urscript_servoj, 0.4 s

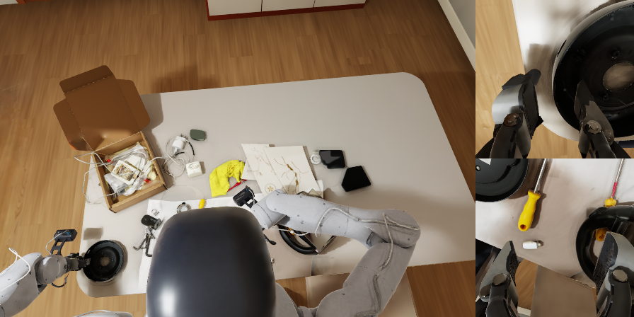R joints -12 -42 -1 -120 -17 40 79, 311 -133 145, 7 5 -100, 58 -82 0, 79. L joints 80 5 -33 -93 -4 -6 -21, 232 544 38, 21 -6 -98, -1 -100 6, 31. Camera 74 -46 1225, 41 -1 -91, -6 -100 -2
servoj([-0.2062, -0.7417, -0.0136, -2.0990, -0.2941, 0.6942, 1.3723]) # right
rq_move(87) # right
servoj([1.3926, 0.0866, -0.5709, -1.6286, -0.0730, -0.1042, -0.3752]) # left
rq_move(189) # left

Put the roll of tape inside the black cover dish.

rq_move(86) # right
servoj([1.3170, 0.1052, -0.6689, -1.8830, -0.0624, 0.1266, -0.5238]) # left
rq_move(164) # left
